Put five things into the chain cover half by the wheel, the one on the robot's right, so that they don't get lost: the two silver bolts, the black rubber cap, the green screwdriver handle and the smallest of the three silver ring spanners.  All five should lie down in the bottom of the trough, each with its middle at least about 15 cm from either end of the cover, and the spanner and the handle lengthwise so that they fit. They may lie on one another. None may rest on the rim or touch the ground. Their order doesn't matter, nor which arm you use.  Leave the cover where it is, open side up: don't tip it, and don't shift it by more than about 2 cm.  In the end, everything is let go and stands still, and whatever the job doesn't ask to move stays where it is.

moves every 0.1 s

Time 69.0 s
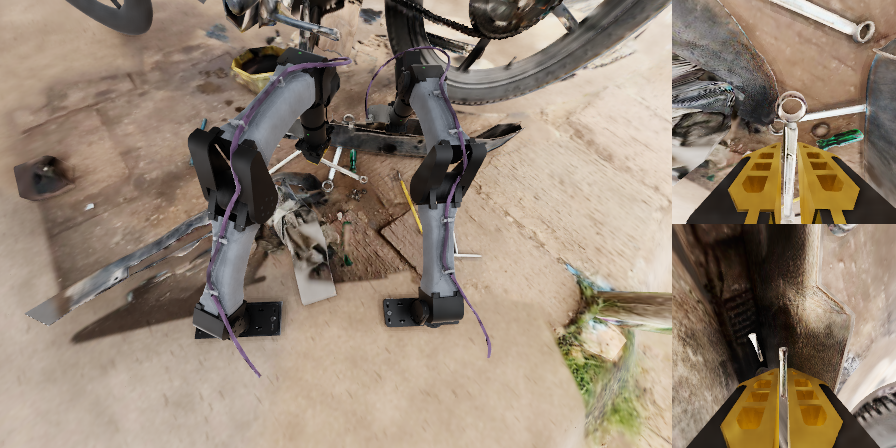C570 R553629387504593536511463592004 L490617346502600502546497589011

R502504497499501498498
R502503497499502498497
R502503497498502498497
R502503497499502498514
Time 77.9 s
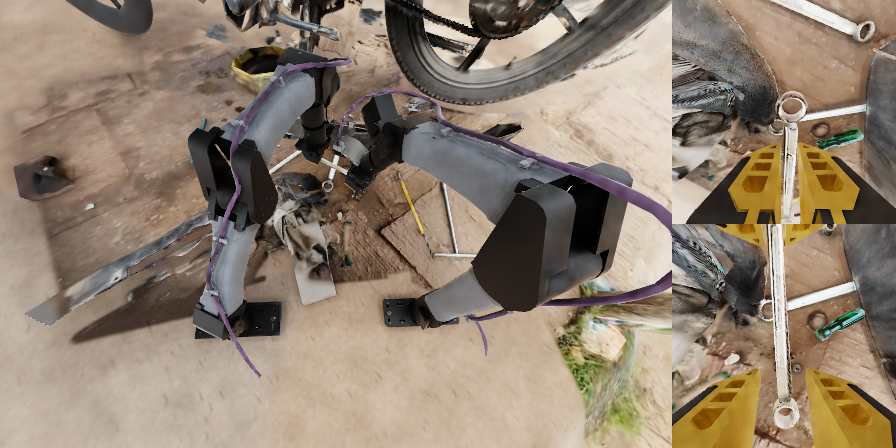C570 R516619332469592525553495585028 L490617346502600502546497589011

R495514504499500499461
R495514504499499499484
R496514504499500499488
R496514504499500499488
R496514504499500499488
R496514504
R496514504
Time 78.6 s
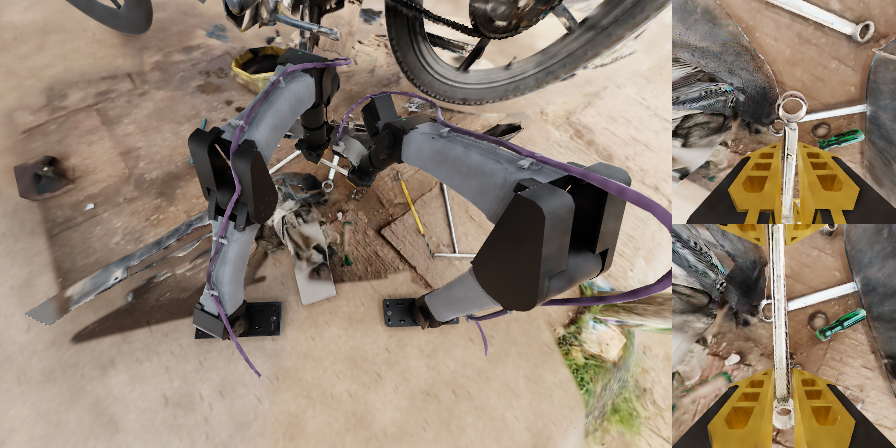C570 R516619332468592524552495585013 L490617346502600502547497588011

R496513504
R498511504
R499508504 L503497499
R501506503 L504496498
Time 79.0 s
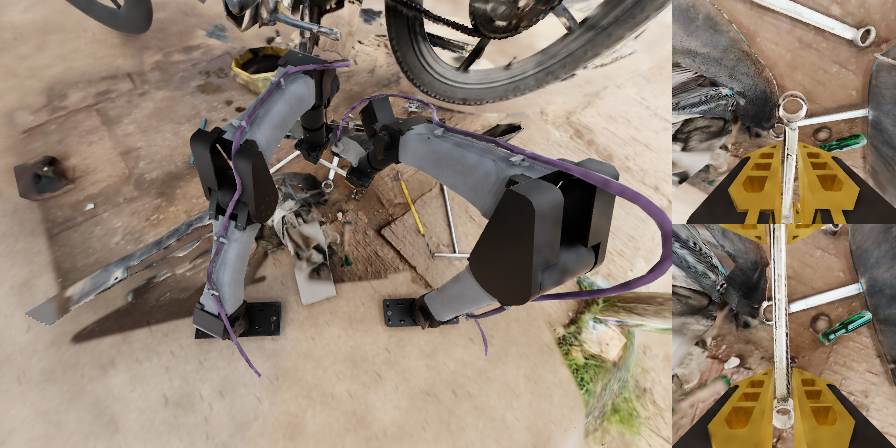C570 R515621332467591524552496586013 L489618347500600502547498588011

R501506503 L504496498
R501506503 L504496498
R501506503 L504496498
R501506503 L504496498
R501506502 L504496498
R501505501 L505496497
R502505501 L505496496500500497490
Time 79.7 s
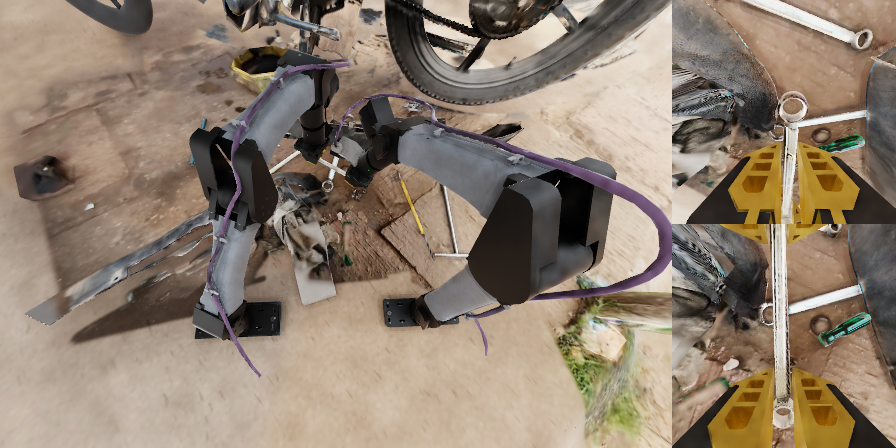C570 R514621333467591524552496586013 L489618347499600503546497589011

R502505500 L506496496499500497490
R502505500 L505496496499500497490
R502503501 L505494496500500497490
R502503501 L506494496500500497490
R502503501 L505494496500500497490
R502502501 L505494496500499497490
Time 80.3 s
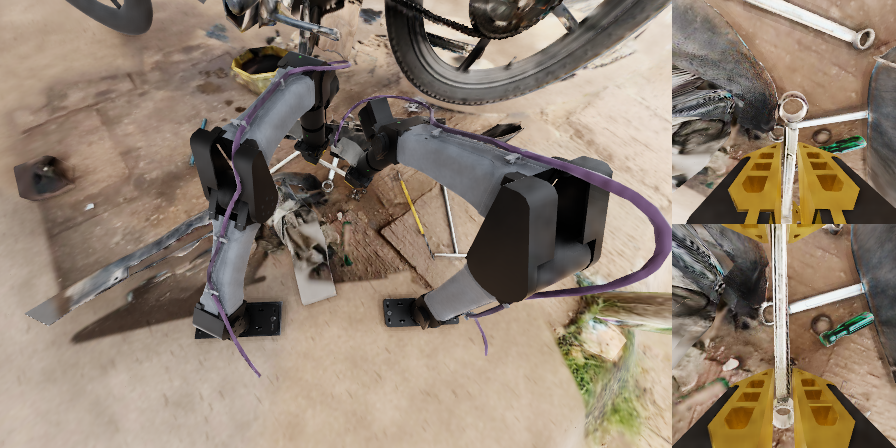C570 R514622332467591523551497586013 L489619347499600503547498588011

R502502501 L506494496500500497490
R502501501 L505493496500500497490
R502501501 L505492496500500497490
R502501501 L506493496500500497490
R502501501 L505493496500499497490
R502501501 L505493496500499497490
R502501501 L505493496500500497490
R502501501 L505493496500500497490
R502501501 L505493496500499497490
L505492495499499497490
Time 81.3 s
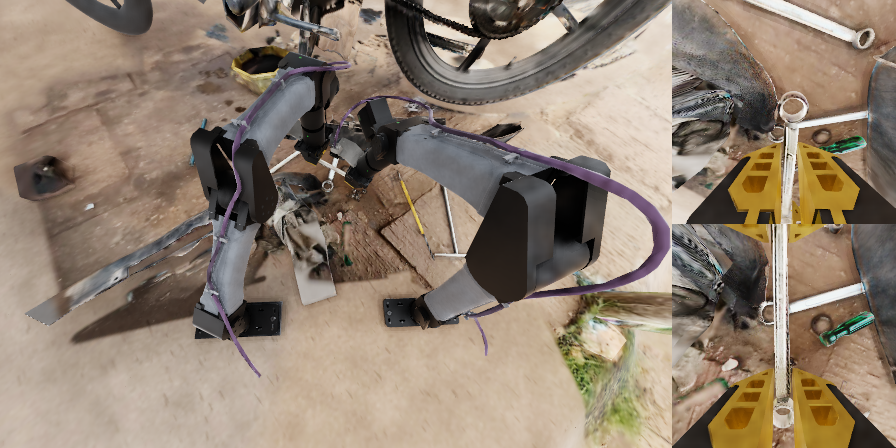C570 R514622333467592524551496586013 L489619347499600503547497588011

L505492495499499497490
L505492495499499497525
L505492495499499497525
L504492495500500498519
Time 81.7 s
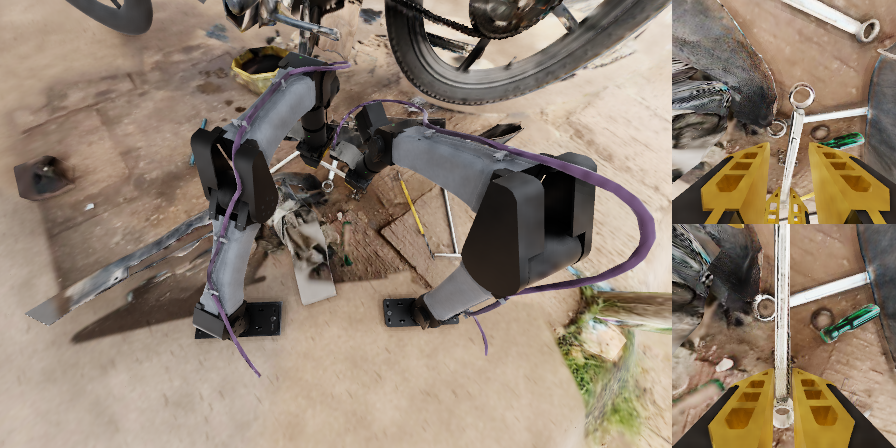C570 R516625333473593523554495584013 L491619347503600502544497590035

R499490500501498503490 L499493497
R497487500502497505490 L496493498501502502500
R496487500502497505490 L495493499501503502500
R496487500502497505490 L494493499501503502500
